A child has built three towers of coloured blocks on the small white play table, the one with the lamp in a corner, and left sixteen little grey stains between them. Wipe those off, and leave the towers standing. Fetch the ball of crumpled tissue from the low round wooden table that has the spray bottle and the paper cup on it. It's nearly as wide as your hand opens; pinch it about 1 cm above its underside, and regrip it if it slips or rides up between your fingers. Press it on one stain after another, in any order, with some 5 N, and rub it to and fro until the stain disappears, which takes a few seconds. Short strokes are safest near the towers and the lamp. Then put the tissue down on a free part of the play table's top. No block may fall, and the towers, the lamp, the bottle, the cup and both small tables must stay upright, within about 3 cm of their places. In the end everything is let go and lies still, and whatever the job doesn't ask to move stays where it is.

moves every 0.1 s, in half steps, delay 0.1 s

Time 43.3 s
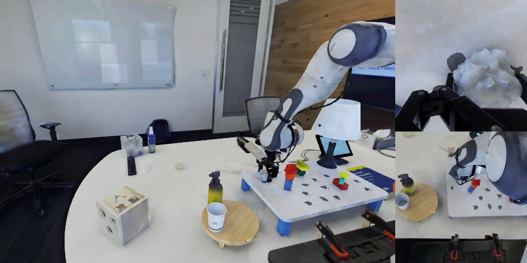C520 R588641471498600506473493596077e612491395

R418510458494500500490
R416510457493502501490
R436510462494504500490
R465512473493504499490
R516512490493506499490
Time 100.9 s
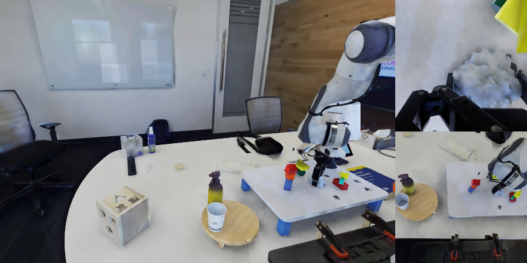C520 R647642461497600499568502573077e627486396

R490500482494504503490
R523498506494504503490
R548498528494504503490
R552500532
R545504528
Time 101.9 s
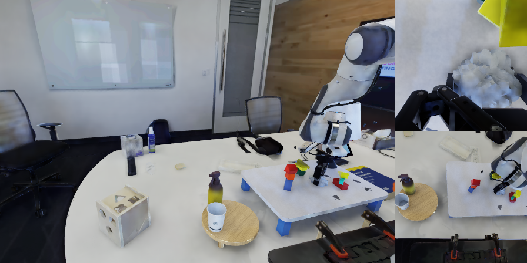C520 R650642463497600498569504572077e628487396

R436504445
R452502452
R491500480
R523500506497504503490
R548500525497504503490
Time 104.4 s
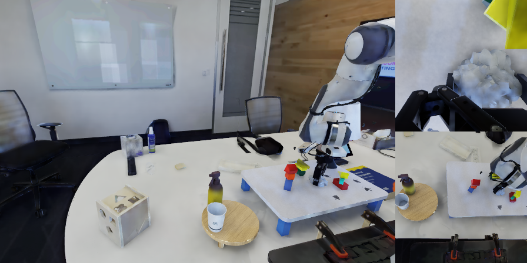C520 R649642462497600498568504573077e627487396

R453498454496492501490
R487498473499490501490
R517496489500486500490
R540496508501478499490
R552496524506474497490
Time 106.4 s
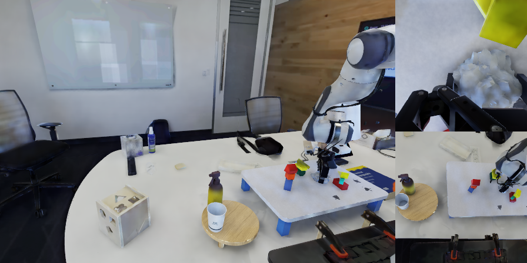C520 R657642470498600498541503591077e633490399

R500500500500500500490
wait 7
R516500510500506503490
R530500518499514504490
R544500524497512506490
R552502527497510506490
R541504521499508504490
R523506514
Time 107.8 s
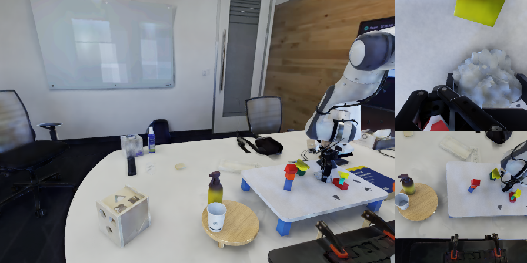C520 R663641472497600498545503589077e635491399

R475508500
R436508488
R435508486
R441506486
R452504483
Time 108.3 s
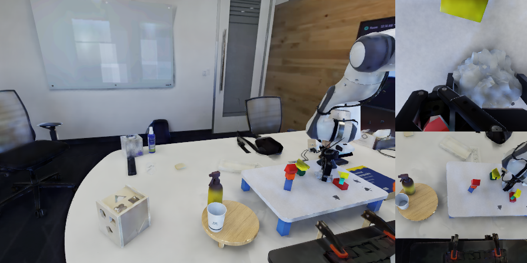C520 R662642473497600498545503589077e636492400

R491502492
R525500500
R528500500
R525500500
R517502500
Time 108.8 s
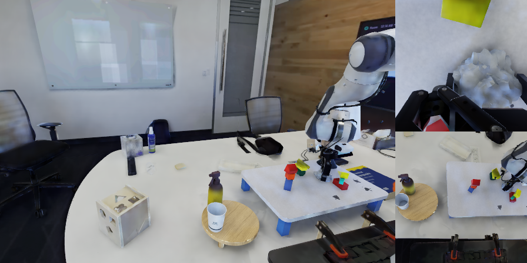C520 R664642473497600498546503589077e636492400

R476502493
R441504483
R439504485
R443504483
R456502482
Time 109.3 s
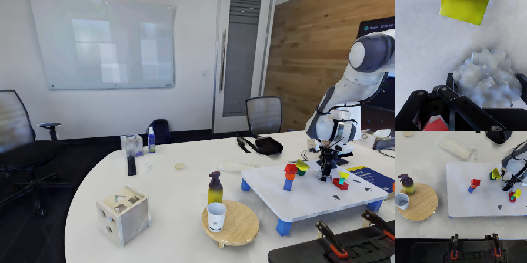C520 R662642474497600498545503589077e636492400

R494500489
R528498497
R530498498
R527498498
R518500499
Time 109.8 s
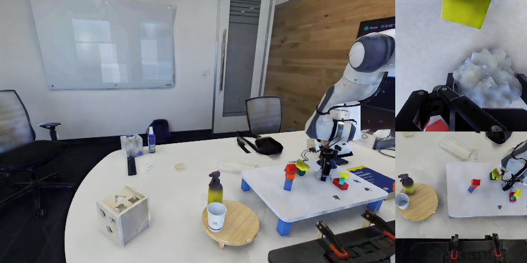C520 R664642473497600498546504589077e636492400

R477500492
R442502485
R441504483
R446504483
R460502480
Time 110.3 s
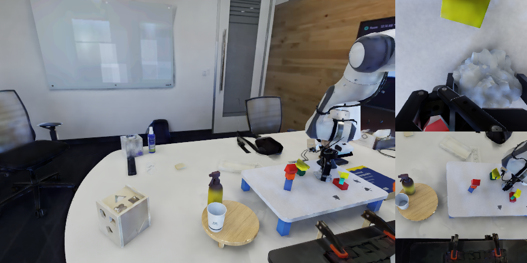C520 R661642474496600497545504589077e636492400

R500500489
R531498497
R533498498
R531498497
R521500498
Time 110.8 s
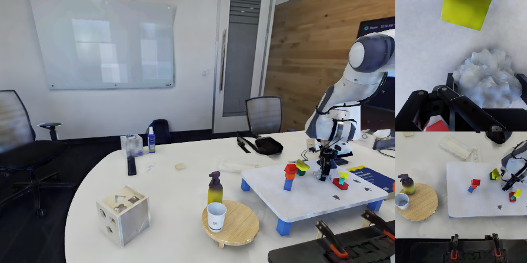C520 R662642474496600498545504589077e636492400

R479502490
R445502482
R442504482
R448502482
R460502480
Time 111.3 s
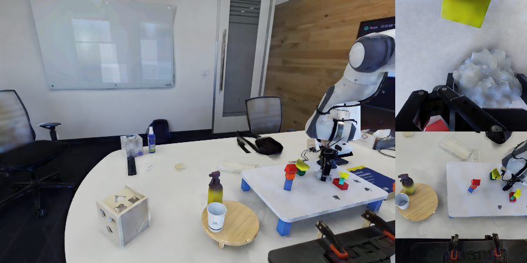C520 R661642474496600497545504589077e636492400

R500500489
R533498498
R535496498
R533496498
R521500498
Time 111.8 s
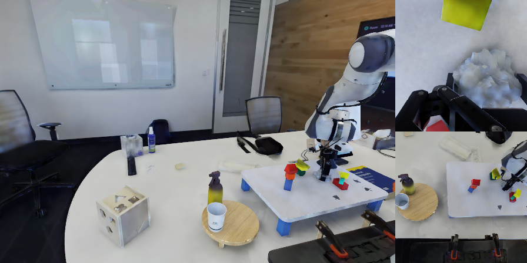C520 R663642473496600497546504589077e636492400

R480502492
R443502483
R442504482
R448504482
R462502482
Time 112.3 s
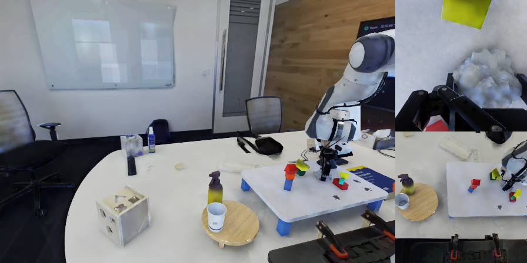C520 R661642474496600497545504589077e636492400

R503500489
R535498498
R535498498
R534498497
R521500498
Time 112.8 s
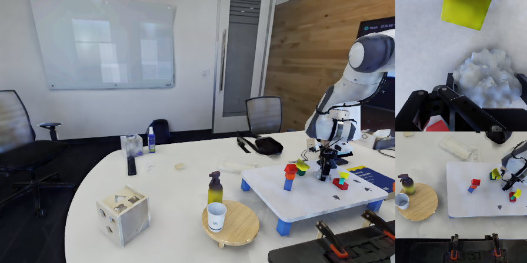C520 R662642474496600497545504589077e635492400

R479500490
R445502482
R443502483
R450502482
R463500480
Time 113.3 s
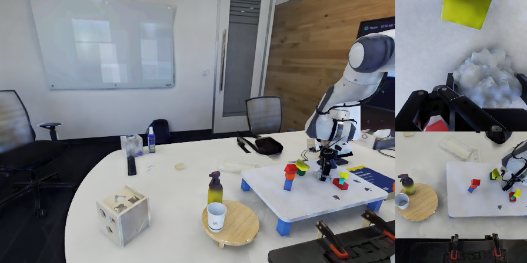C520 R660642474496600497544504589077e635492400

R496500487
R518498493
R534498497
R535498498
R530498498
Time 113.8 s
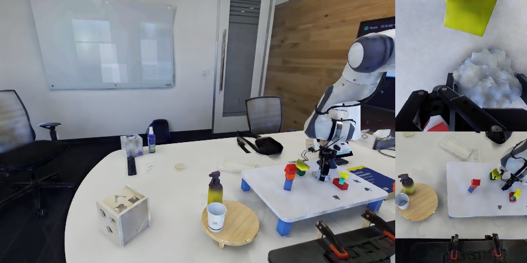C520 R661642474496600497545504589077e635492400

R518502499
R496502496
R480502494
R473502490
R466504489
R463504486
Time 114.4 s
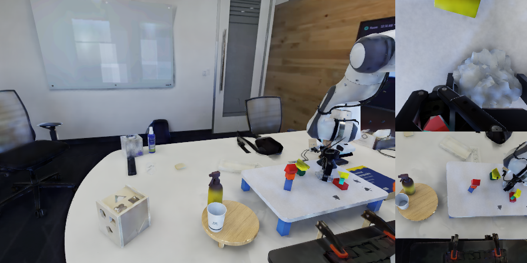C520 R663642474496600497546504589077e636493400

R460502483
R459502482
R459500479
R462498479
R467498479
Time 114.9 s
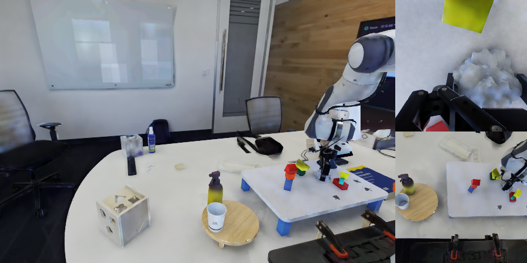C520 R661642474496600497544504590077e635493400

R473496479
R476496479
R477496480
R477496480
R477496480
R500500500500500500490
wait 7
R487500490500500497490
R473500482501500496490
R463500463503500494490
R454500444504500493490
R452500424504502496490
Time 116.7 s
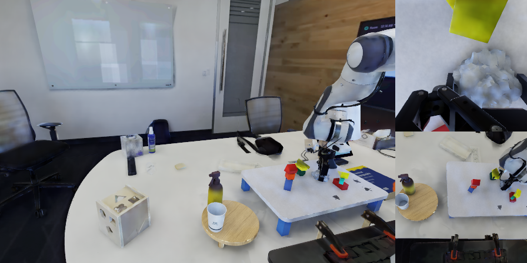C520 R658642473497600499543502590077e633491399

R452498407503502497490
R456496388500498497490
R460496379499492499490
R465494370497488500490
R471494367497484500490
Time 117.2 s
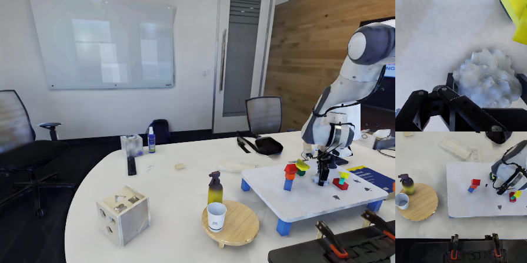C520 R653642463500600501541499591077e631487396

R478492366496484501490
R485492367497482503490
R491490367496488504490
R495490368493492504490
R499488376490502504490
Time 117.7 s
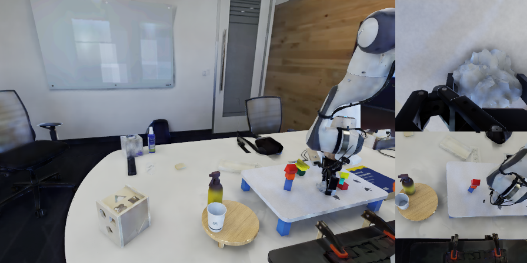C520 R651642444499600499532501595077e633480391

R502488384492510503490
R521488402494514503490
R539488415497516503490
R535488436499516501490
R525490455500518500490
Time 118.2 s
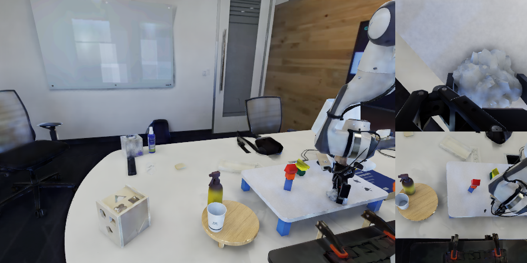C520 R656641431497600495539505592077e635477389

R483490483500516500490
R445492507501514499490
R417492524501514499490
R418492526501512499490
R441494517500508500490
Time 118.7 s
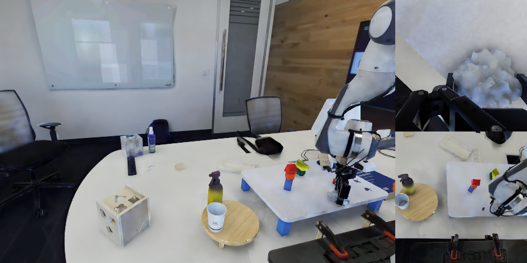C520 R650641432497600496546505589077e635476388

R470498507500506500490
R523500489500506500490
R558504473501506499490
R580504459
R576504457
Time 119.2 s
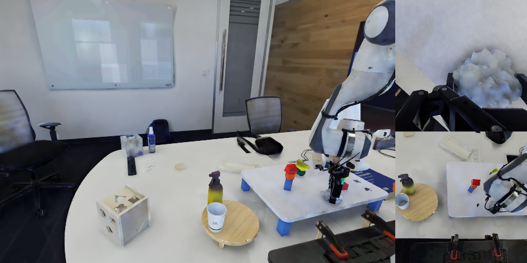C520 R649641432497600496547505588077e633477388

R554502460
R528500466
R483498486
R449496503
R421496517
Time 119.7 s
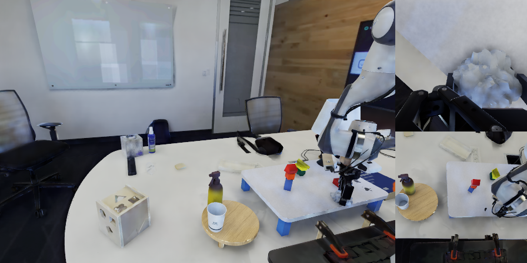C520 R656641430496600496547505588077e637476388

R421496520
R439496513
R470500504
R521500484
R558504470499506499490
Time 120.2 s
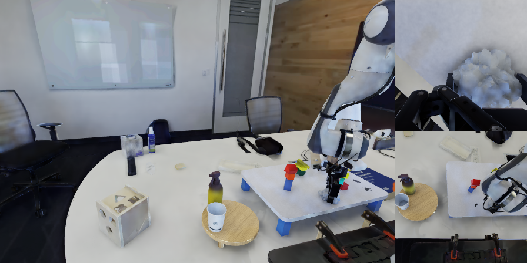C520 R646641432497600497546505589077e632477388

R583504456
R579504454
R559502457
R531500463
R484500485
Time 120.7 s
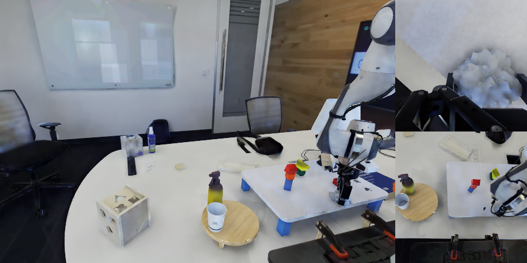C520 R657642430496600496548505588077e636477388

R448498502
R421498517
R421496520
R439498513499506499490
R469500503499514499490
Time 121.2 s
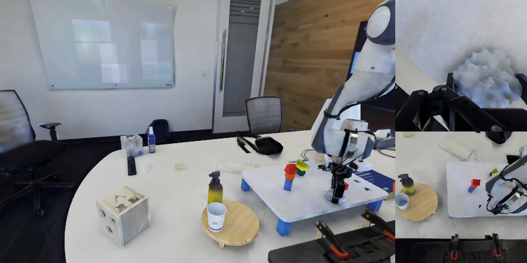C520 R647641433497600497547505588077e634477388

R521502484499520499490
R556502469499524499490
R580502456499526499490
R576502454499520499490
R556502457499528499490
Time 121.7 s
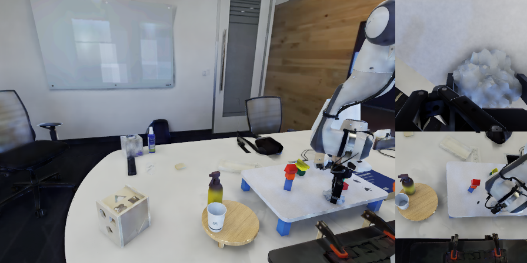C520 R653641431496600497557505582077e634477388

R532500465499538499490
R515498473499546499490
R506498480499552499490
R518500490501556496490
R533500501503556494490
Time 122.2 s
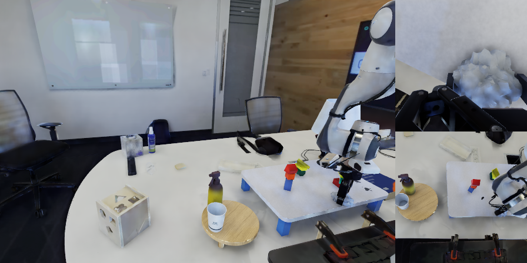C520 R657642429495600498574505568077e637477389

R555502510503542492490
R576504519504526490490
R584506521503510492490
R584506521503498494490
R582506519501480496490
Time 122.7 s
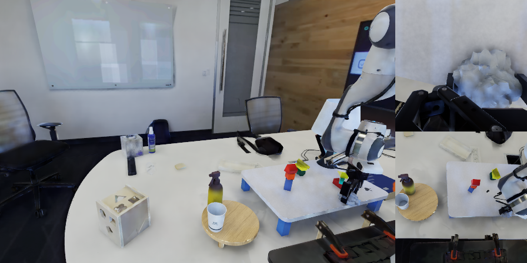C520 R668642432498600501585501552077e639478390

R581506518500464497490
R575508515499454499490
R568508514499450499490
R562508514499446499490
R558508515499446499490
